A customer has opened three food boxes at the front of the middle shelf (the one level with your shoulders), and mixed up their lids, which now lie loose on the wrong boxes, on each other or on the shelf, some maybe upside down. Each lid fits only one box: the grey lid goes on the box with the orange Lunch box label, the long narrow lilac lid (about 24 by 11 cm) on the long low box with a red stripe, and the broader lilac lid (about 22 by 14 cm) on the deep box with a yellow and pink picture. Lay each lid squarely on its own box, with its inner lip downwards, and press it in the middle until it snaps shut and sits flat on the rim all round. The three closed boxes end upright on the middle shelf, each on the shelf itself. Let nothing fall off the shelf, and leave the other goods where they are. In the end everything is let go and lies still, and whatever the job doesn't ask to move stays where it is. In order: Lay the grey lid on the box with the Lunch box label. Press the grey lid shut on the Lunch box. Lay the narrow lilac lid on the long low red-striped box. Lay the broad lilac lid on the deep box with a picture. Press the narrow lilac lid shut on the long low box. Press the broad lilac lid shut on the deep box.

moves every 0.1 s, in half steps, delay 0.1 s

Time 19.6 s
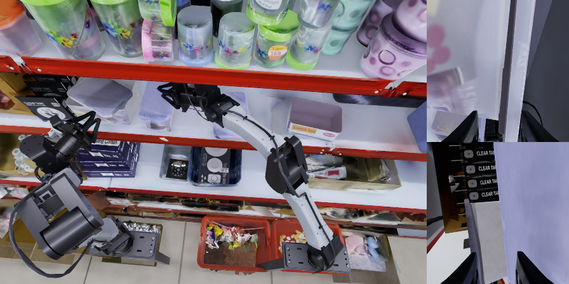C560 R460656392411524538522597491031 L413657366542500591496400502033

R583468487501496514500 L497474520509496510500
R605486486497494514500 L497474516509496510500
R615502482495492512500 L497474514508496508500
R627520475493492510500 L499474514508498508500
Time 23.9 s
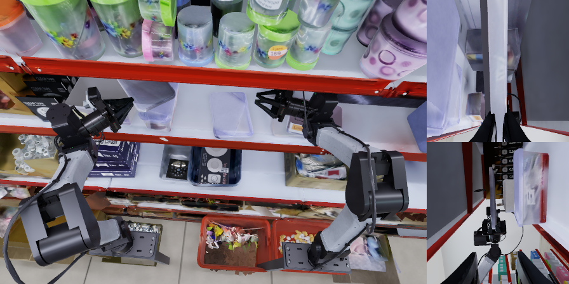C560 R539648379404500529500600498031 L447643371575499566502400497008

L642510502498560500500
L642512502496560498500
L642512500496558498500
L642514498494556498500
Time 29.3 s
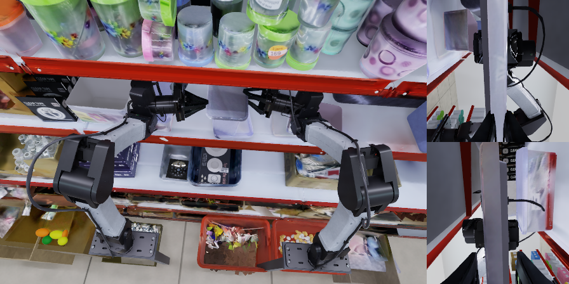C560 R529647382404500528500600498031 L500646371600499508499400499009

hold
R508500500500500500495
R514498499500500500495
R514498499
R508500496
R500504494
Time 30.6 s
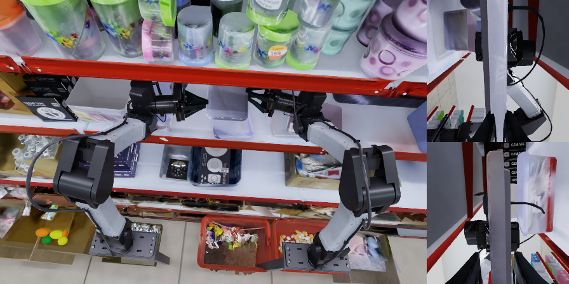C560 R531646382404500530500600499020 L500646371600499508499400499009

R500506498498498500492
R500506498
R500504498
R500506498
R500504498
R500504498
R500504498
R500504498
R500504498
R500506498
R500504498
R500504498
R500504498 L500500500500500500516
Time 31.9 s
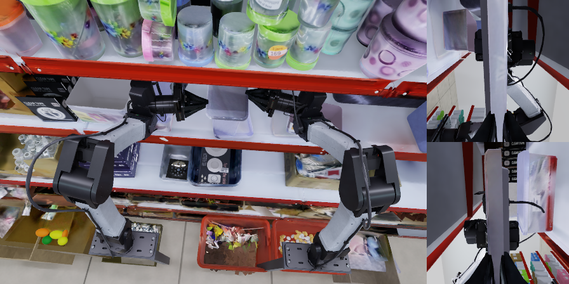C560 R531646382404500529500600499009 L500646371600499508499400499008

R500504498 L500502500500500500516
L500502500500500500510
R500500508
R501498510
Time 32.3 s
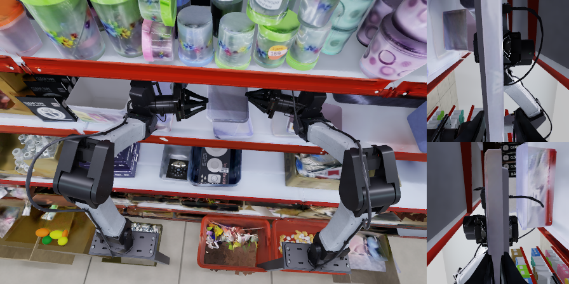C560 R530647381404500526500600497009 L500646371600499508499400499023

R501498510
R517500511 L494496498
R533500510500502498492 L488492499500502500500
R556502507500512498492 L494496502
R566502498502520498491 L500500508500502504500
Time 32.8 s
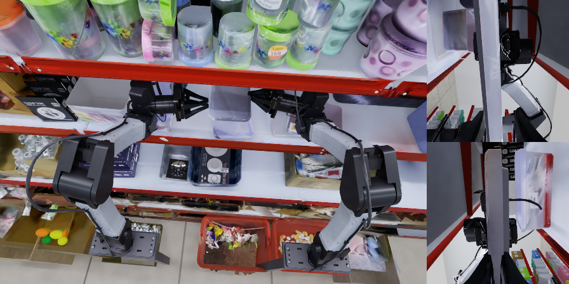C560 R534647382404501529500600496009 L500645371600499508499400499023

R581502482506542498491 L507508516501500510500
R591494475510562495491 L511510521505500512500
R597488477510580493491 L516510527513500513500
R599488487510588493491 L516516533513500515500
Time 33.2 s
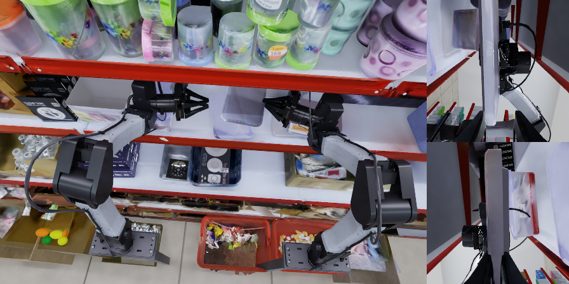C560 R547651377412504548500600492009 L500647373600505508504400505023

R598494493510592493491 L520528535513500519500
R598500497508594494491 L524540537511500521500
R600504497504596494491 L528548537513500523500
R600504493504596494491 L526550537511500525500
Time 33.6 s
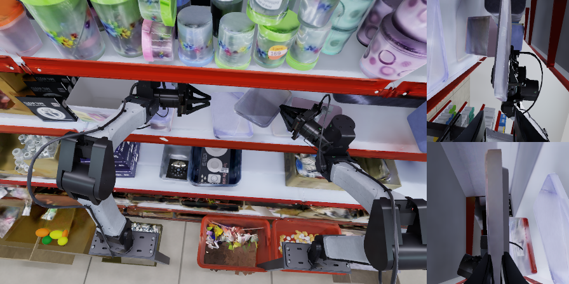C560 R560652373440505580500600494009 L502650376598515508515401506023

R596506489502592496491 L524556535510500530500
R597510487500592496491 L524562535510500534500
R601514482498592498491 L520570535510500540500
R601514476496592500491 L514578533508500546500
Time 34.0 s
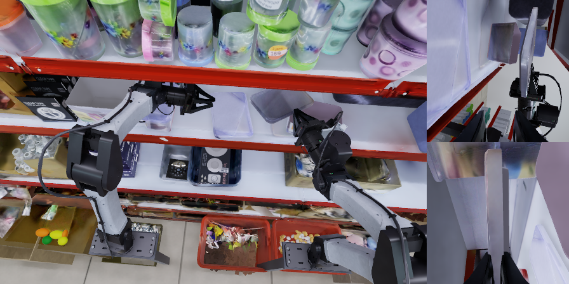C560 R572654371479506598500600494009 L505656380595531508531405507023

R605518472496592500491 L506588532509498554500
R604518466498594500491 L500596532507498560500
R594524467498584500491 L496590528505498556500
R580528468498574500491 L493582526505498548500
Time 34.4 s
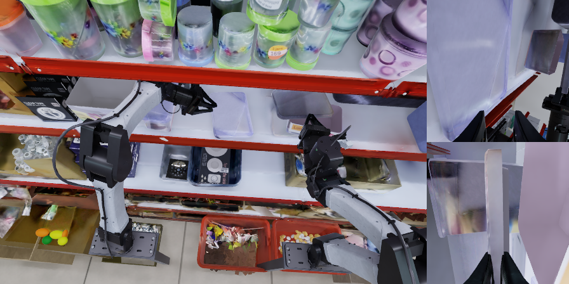C560 R585656367520507598499600493009 L505667382583556508555417508023

R557526475496550500491 L495554522506500532500
R533518482498530500491 L499534516505500518500
R515508489500516500491 L503520512502502508500
R506508494498508500491 L506516508
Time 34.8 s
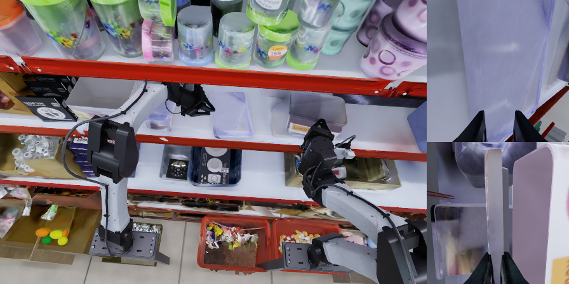C560 R593658365543508590497600493009 L503673384573568510568427507023

R500508496 L508514506
R498508496 L508514506
R496508498 L508512502
R498508498 L506512500
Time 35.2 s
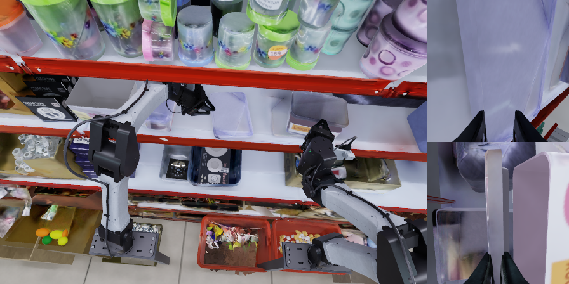C560 R593658364545507589496600494009 L504674385572568510568427505023

R498506498 L502512498
L500510498
L500506498
hold
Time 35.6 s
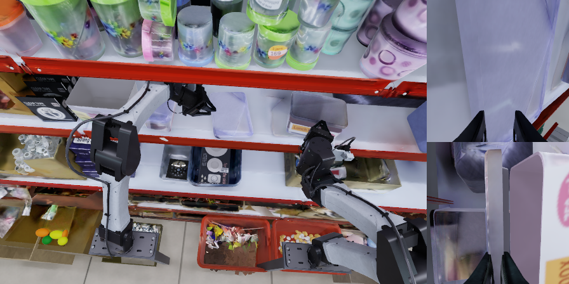C560 R593659364545508589497600492009 L504675385572569509568427505023

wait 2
R500504500 L494512500
R500510498 L490522501
R498512500 L494530498
R498510500 L500540494
R498510502504500498491 L502538494
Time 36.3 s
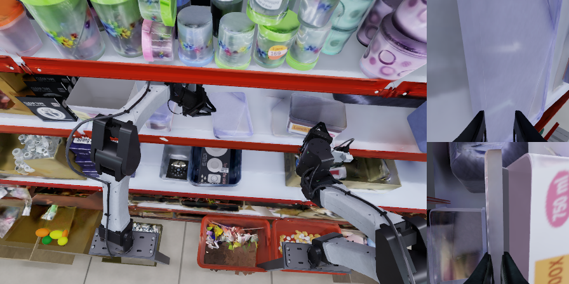C560 R593661363545509589497600491009 L504676385572568509568427505023

R500514502506500498491 L504532494
R500516502 L508524496
R500516500502500496491 L512520495
R500508502 L514516495
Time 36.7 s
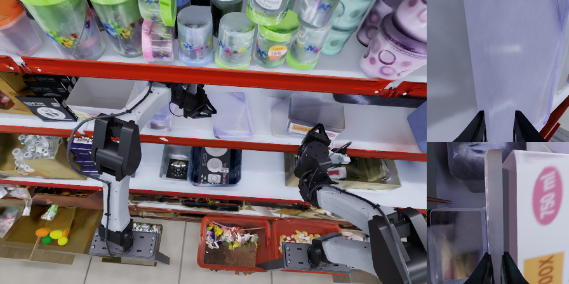C560 R593663364545506589496600495009 L505679385572568509568427504023

R500508502 L514512497
R500506500 L508508500
R500506500 L504506502
R500506500 L502504504
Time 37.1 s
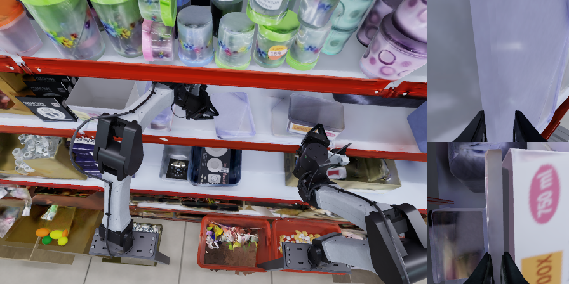C560 R593664364545505589496600497009 L507680384572569508569427505023

R502506500 L502504504
R502504500 L500504504
R502504500 L500504504
R502504500 L500504502
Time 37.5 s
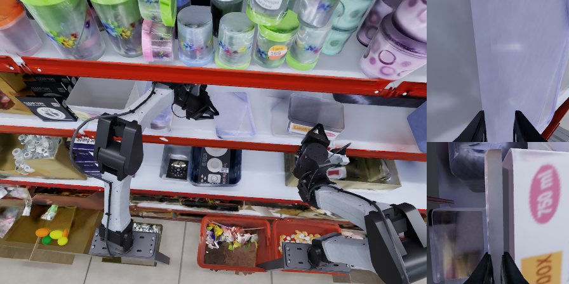C560 R593664364545505589496600497009 L507680384572569508569427505023

R502504500 L500504500
R502504500 L500504498
R500504500 L500504498
R500504500 L500504498
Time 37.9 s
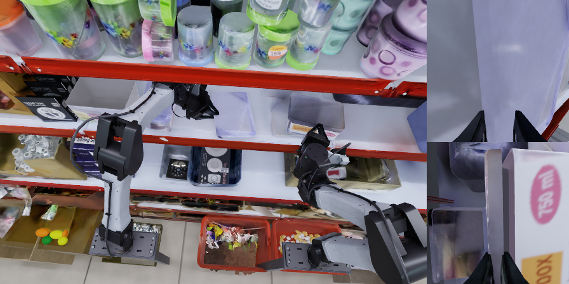C560 R593664364545505589497600496009 L507680385572569509568427506023

R500504500 L500504498
R500504500 L500504498
R500504500 L500504498
R500504500 L500504498
L500504498
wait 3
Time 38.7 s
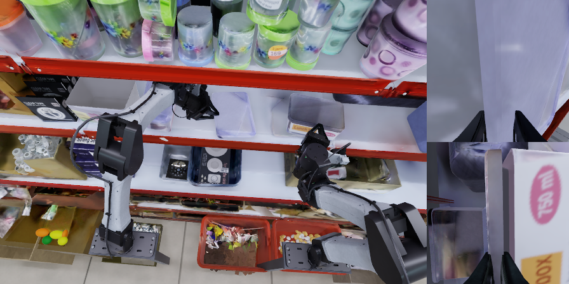C560 R593664364545505589497600496009 L507681385572569509569427506023

hold
R504494498 L494502502500498498500
R508486494 L490506505500494496500
R506484494 L496504500500496496500
R502490496 L498504494
R500498500 L498504492
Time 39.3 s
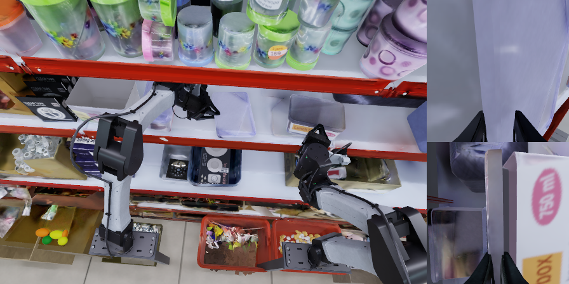C560 R593663363545505589498600495009 L508681385574566510566425505023

R500506500 L500504494
R500506500 L502504494
R500506502 L506502494496500502500
R500506500 L504502494
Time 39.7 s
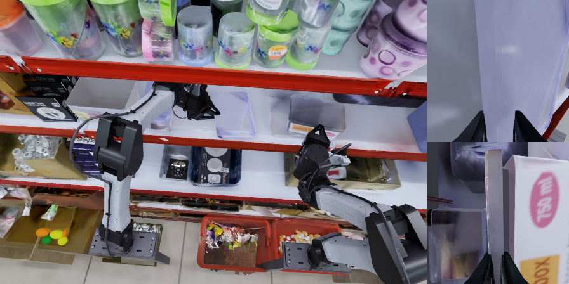C560 R593664363546505589499600495009 L508681386574566510566425506023

R500506500 L504502494
R498504500 L506502494
L504502494
L504502494
L504502494
L504500496
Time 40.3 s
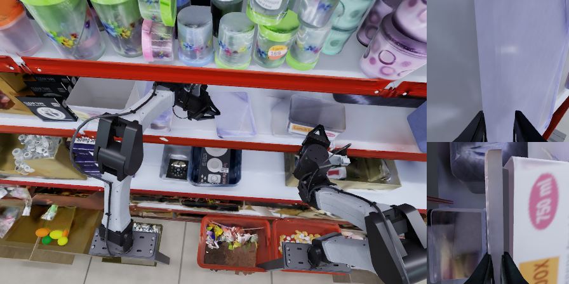C560 R593664363546505589499600495009 L509681385574566510566425506023

hold
hold
hold
hold
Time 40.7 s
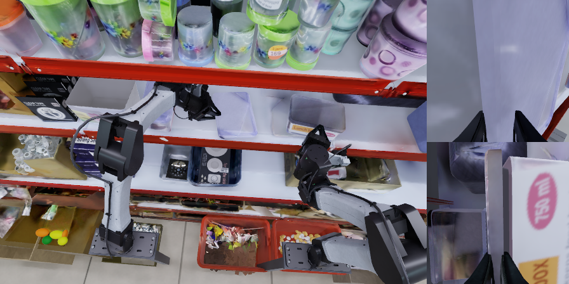C560 R594664363546505589498600496009 L509681385574567510566425506023

hold
R498502500500500500514 L498500502502498500482
R498502500500500500509 L498500504502498500482
R498498502502500500505 L498500502502500500489
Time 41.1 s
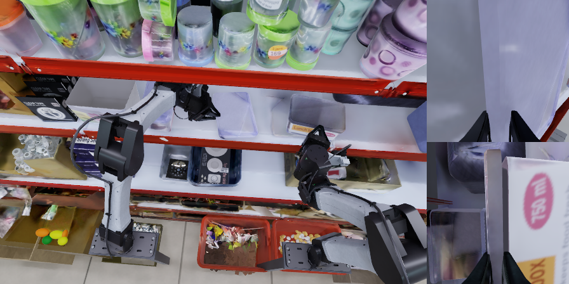C560 R593665363545505589497600496015 L509681384573567509567426507017

L498498502502500500490
L498500502502500500490
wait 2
R496502492 L498492500
R493502482 L500484498
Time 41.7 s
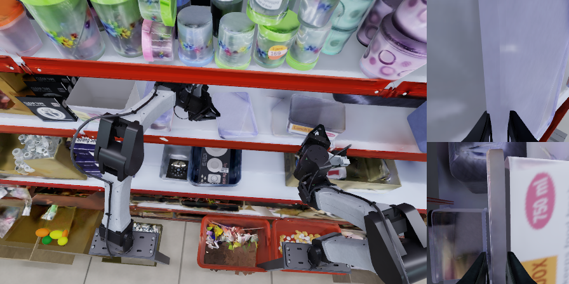C560 R593665363545504589497600497016 L509681384574567509567426507015

R494504470 L496468500500500492490
R492504460 L492450504501500486490
R494500470 L494428502503498474490
R499496482 L498406498506496462490
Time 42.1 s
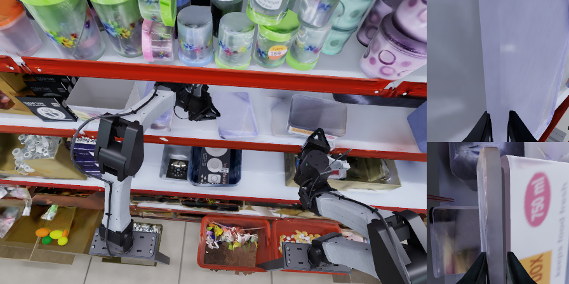C560 R592665359544504590497600497016 L510681384575566509566425507014

R502494492 L494390494507492454490
R502492492 L489376485505492448490
R502492492 L489378477505490450490
R502492494 L486390471501488454490
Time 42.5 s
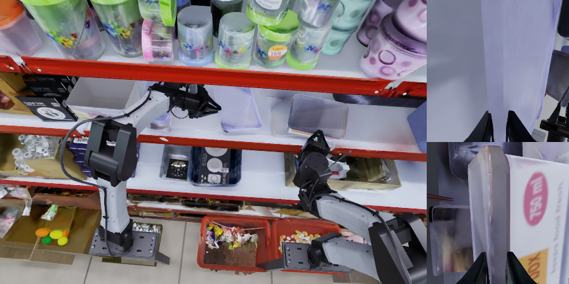C560 R592666358544505590498600496016 L510672386585549517549413504013

R504492496 L486420471494492468490
R504492496 L487442477491498480490
R504494498 L487454487495500488490
R502492500 L487456491501502490490
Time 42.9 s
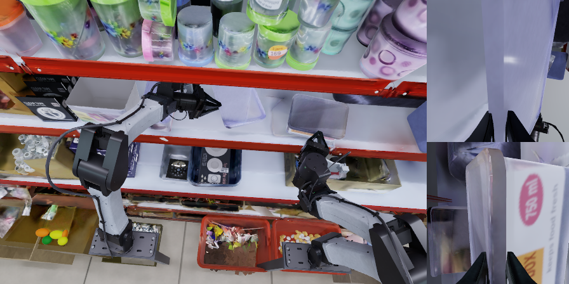C560 R592667357545506589499600494016 L510665384590538521538408508012

R500480504508500504500 L487456491504502492490
R498480504508500504500 L488454493506504492490
R498480504506500504500 L490458493508504494490
R498482504506500504500 L496470494506502496490
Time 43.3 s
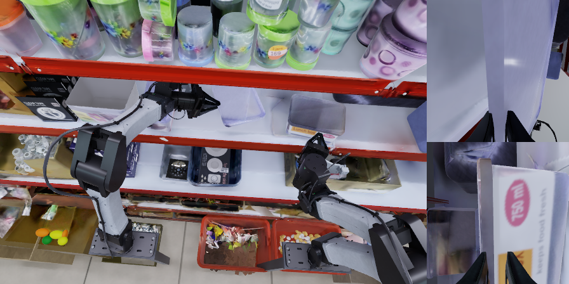C560 R592668357545507589499600493016 L509663383591536521535407509012

R498482504506500504500 L500484496
R498484504
R498486504
R498492502
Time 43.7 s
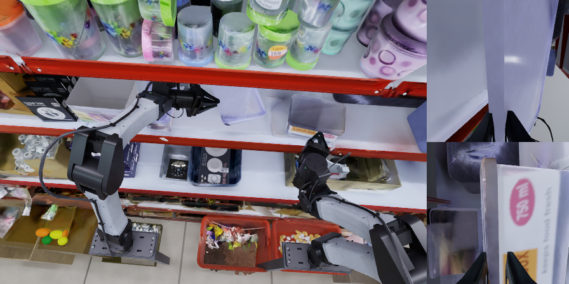C560 R592666357545505589498600495016 L509659383591534521534406507011

hold
hold
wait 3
R500482498 L498498494500494498490
R498466494 L495492486502488494490
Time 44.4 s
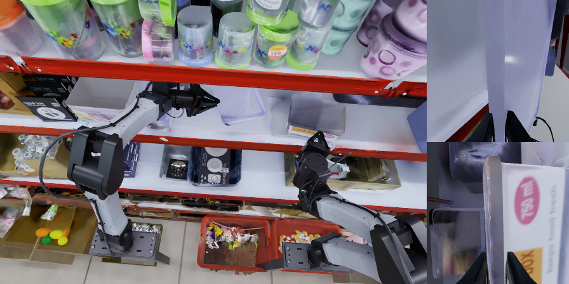C560 R592666357545505589497600495016 L509659383592534521534406506011

R502444500 L473480473501470488490
R504434506 L450468467501454484490
R505454518496498504500 L416460461497440484490
R505478526492496506500 L392462462493430486490
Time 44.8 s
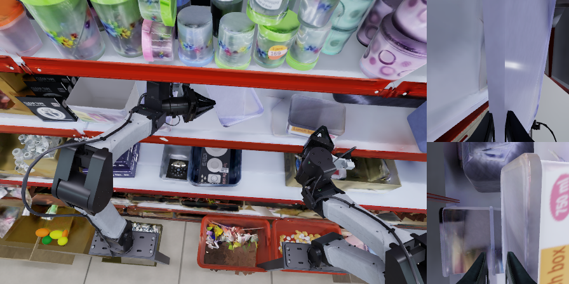C560 R592657358545506589497600495016 L504655377590525535526403503011

R506496544483490511500 L366468475491426490490
R505502560475486515500 L355474488492424496490
R500506580467480520500 L348480498488428503490
R497512590465476524500 L346490500486432507490
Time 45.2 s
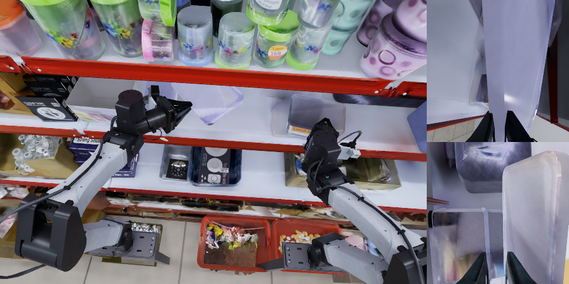C560 R594655364544519588494598482016 L484646369574522563519402512011

R494518582469478524500 L346492506484436509490
R492522571473478523500 L346494508483440511490
R490530545483484517500 L347490514481444511490
R493536524491490511500 L347470520487448513490
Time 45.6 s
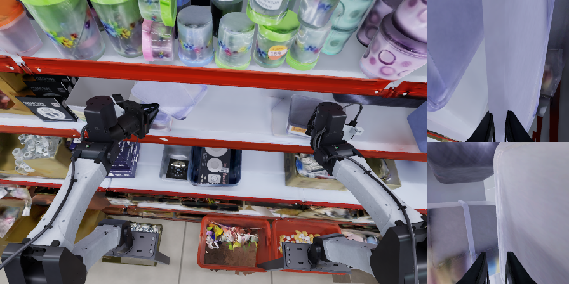C560 R594655375534537586487593465016 L459647368549535580516406531011

R494560508488492507500 L349462520489452515490
R498576502484494503500 L351470520487456517490
R499606490472494502500 L351492522483460515490
R501628480462494500500 L351510524479464513490
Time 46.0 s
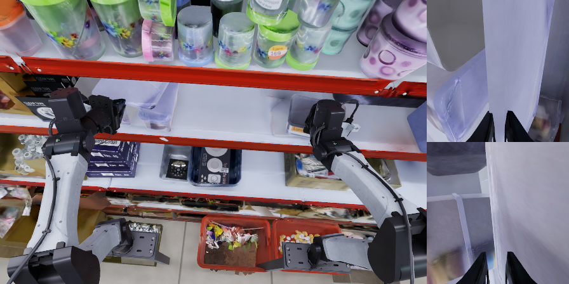C560 R592659378529540587485592463016 L434643369524545586510411544011

R500642470456494500500 L375520519481472511490
R500672458446492501500 L399522518486482509490
R500666460448492501500 L441514513492490508490
R500660460450494501500 L469504512496496506490
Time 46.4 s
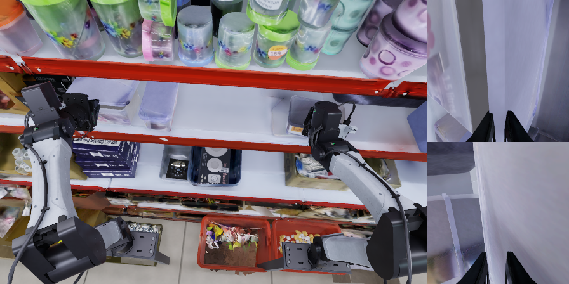C560 R592662378529542586486591460016 L415647371509555583504416554011

R502652460452494501500 L489498511
R502650460454494501500 L489496511
R502650460454494501500 L489498511
R502650458452494501500 L489498511
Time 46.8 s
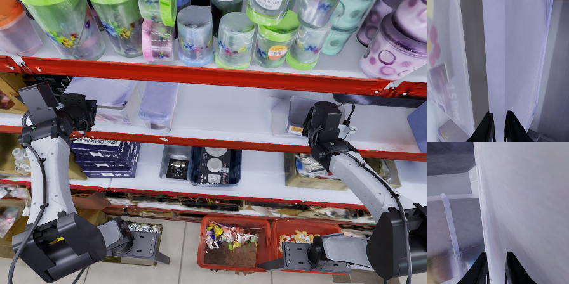C560 R592662378529543586485591460016 L414647371508555583505417555011

R500650460454494501500 L490500507
R502650460454494501500 L492502504
R502650458452494501500 L494502502
R502650460452494501500 L496500500
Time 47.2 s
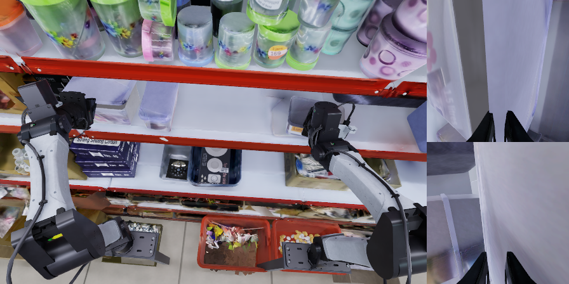C560 R592662378529543586485591460016 L413647372507556583506417555011

R502650460454494501500 L496500500
R502650460454492501500
R502650458452494501500
R502648460454494501500
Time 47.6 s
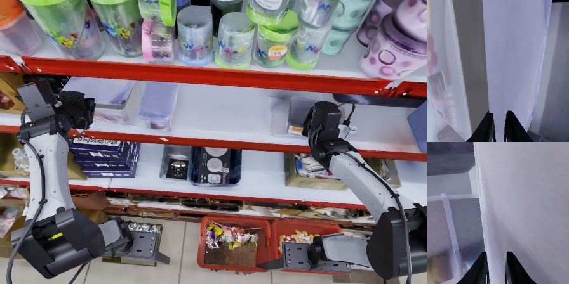C560 R592662378529543586485591460016 L412647372507556583506417555011

R502650460454494501500
R502650458452494501500
R507562480482498501516 L496502502
R514472499510504501516 L492504502504500500490
R514478497504504500509 L492506502
R512482495 L496508504
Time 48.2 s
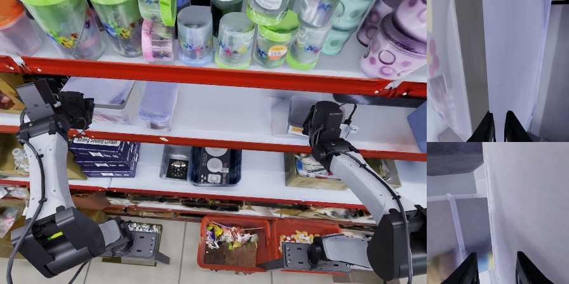C560 R592660378529540587485591462031 L411647372506555583505417555010

R505476478 L502522500504504498490
R500470460502500500500 L504532500504504498490
R496466430508500500500 L510544495502504496490
R491476404508502498500 L514542493502506494490
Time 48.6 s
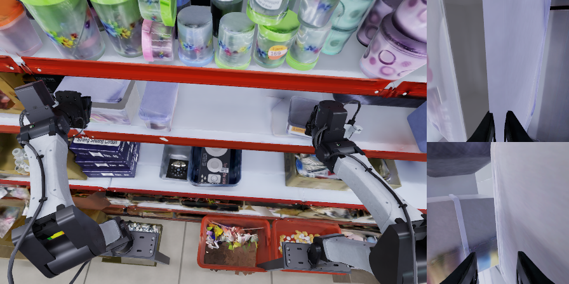C560 R592655374529540587485592463031 L409647374504552585506415552010

R488502388504502496500 L514532493502506494490
R490512386502504496500 L514526491504504494490
R495520404500506496500 L514520491504504496490
R500520424500508496500 L513518489502504496490
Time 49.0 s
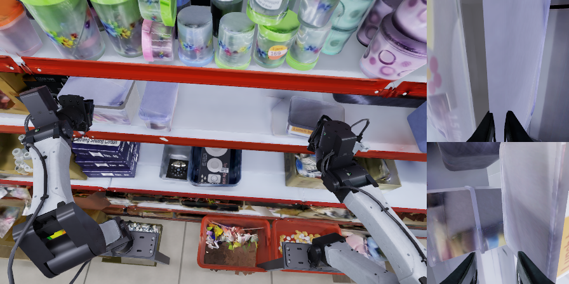C560 R588649357527533590486594469031 L409651374505551586506414551010

R506526456498508496500 L514510491502504496490
R511532479494508494500 L514508491
R512536491490506495500 L514508491
R508538496490504495500 L514508491
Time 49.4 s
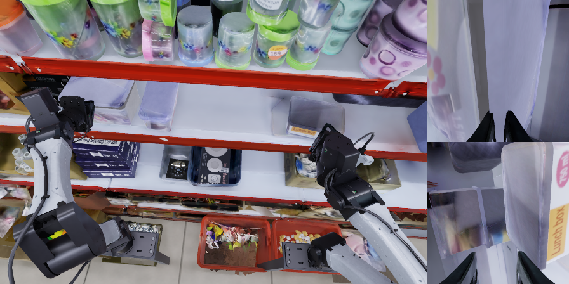C560 R587647350529530591485595473031 L409652374505551586506414551010

R506538496490502495500 L512508491
R504536496490502497500 L508506496
R504526498492502496500 L504506498
R502516500 L502504500
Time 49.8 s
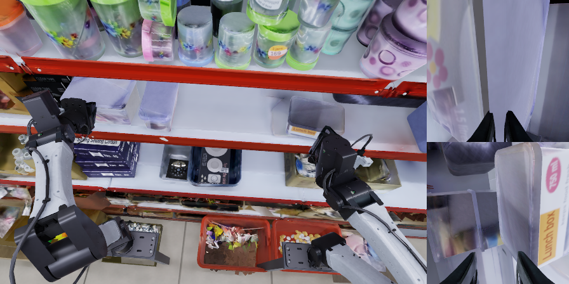C560 R588650349530532590486595471032 L411652373507550586507413550010

R502512500 L500504500
R500508500
hold
hold
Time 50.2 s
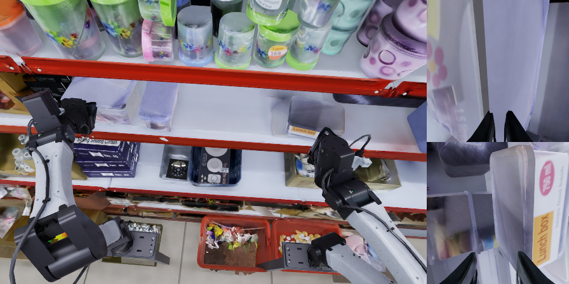C560 R588651349531533589487594469032 L411652373508550586506413550010

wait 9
L500502498498498500514
L500502498498498500508
L500502500500500500505
L500496502
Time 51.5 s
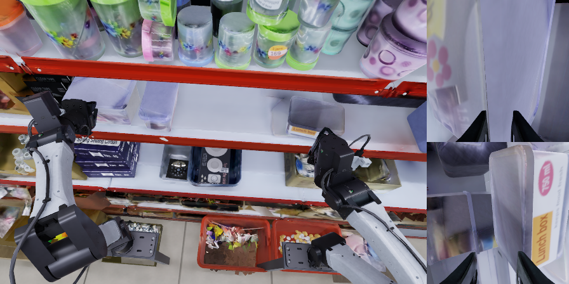C560 R588652349531533589487594469032 L411653373507551586505414550019

L500496502
L500494502
L500494502
L500492494
L499490488
L499486480
L501482474
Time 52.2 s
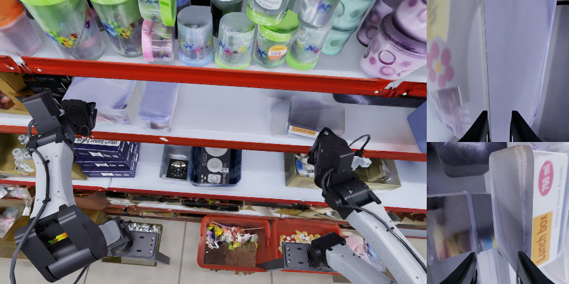C560 R588652349531533589487594469032 L410653372507551586505414551018

L503484480504504502500
L505488490504506502500
L506496494502506502500
L506498496
